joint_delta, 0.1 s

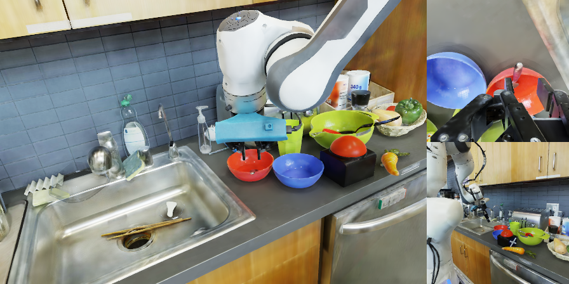R joints 28 11 2 -128 -33 142 91, 518 252 130, 28 -20 -94, 58 82 0, 34. Camera -25 587 481, 83 -36 -43, -45 -89 -12

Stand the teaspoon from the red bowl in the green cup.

R498515496502492514505499
